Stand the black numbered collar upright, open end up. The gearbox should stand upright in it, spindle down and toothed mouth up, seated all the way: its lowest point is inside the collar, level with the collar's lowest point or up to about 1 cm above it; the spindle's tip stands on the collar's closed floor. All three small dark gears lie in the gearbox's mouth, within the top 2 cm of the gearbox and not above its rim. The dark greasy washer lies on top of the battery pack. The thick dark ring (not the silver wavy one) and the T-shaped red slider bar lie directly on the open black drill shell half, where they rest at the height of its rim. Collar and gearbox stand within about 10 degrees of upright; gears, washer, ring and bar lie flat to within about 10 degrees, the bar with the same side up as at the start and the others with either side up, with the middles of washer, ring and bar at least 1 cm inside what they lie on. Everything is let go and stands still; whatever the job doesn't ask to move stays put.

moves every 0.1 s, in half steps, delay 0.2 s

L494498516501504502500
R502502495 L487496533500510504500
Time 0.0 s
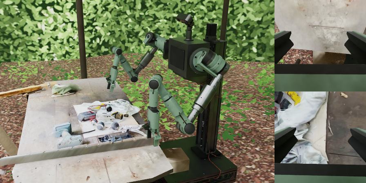C520 R442703797476596488464502593076e494685836 L518700585499600499466500594077e566677586

R502502495 L474494570502520508500
L466492601503528510500e478498524
L459490622503536512494e471496527
L457488627503540512494
L455488633504538513493
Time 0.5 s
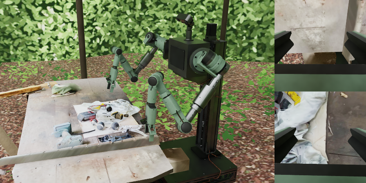C520 R442703797476596488464502593076e494685836 L514700602494600502482497598076e562677592

L454488635504538513500
L456488634502538514500e460488541
L456486634502538514500e460482537
L458488634503538512495
L456488634503538512495
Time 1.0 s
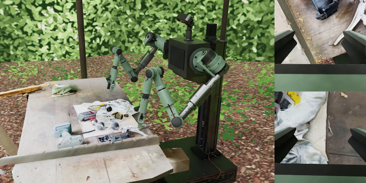C520 R442703797476596488464502593076e494685836 L502697636484598508519495598069e553676604

L456486634504538513494
L458486634504538513500
L458486634504538513500
L458486635504538513500e455462535
L460488625503536512500e455456526
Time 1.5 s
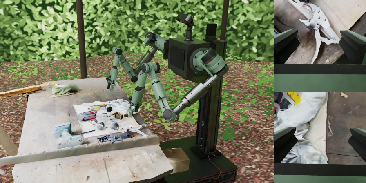C520 R442703797476596488464502593076e494685836 L491694671478596519553496585063e543671617

L463488613503532510500
L475490581502522508495
L484492554503514505495
L492496526501506502500e483478488
L498498510e487482482
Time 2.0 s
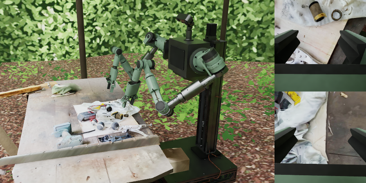C520 R442703797476596488464502593076e494685836 L482692698476593527574500567059e534663625

hold
hold
hold
hold
hold
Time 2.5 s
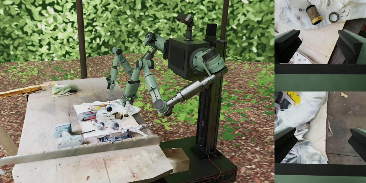C520 R442703797476596488464502593076e494685836 L482692700476593528575500566057e532660624

L499508512500510500500
L496516524500520500500
L492532548499542498500
L489546570499560498500e469458504
L489558579499564498493e464450517
L486564578497566499493
L490568558497546499493
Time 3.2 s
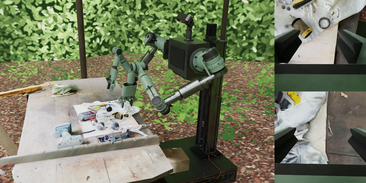C520 R442703797476596488464502593076e494685836 L480700712488593534594499534056e528656626

L496568542499528498500
L498554519499514498500e494490512
L501538506e495492494
L500516500
L499504498
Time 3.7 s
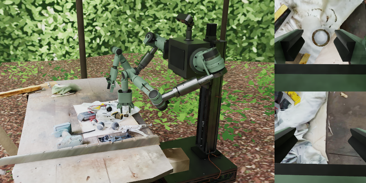C520 R442703797476596488464502593076e494685836 L479716723500594535600499503048e525650634

hold
hold
L504512498
L506524495501502502500
L505526496
L501520497e496492491
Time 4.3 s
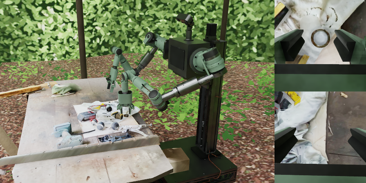C520 R442703797476596488464502593076e494685836 L479718723500594535600499503048e525650633

L500510500500500500472e492486493
L499502498498500501472
L500500500500500500481
L500500500500500500490
L500500500500500500490
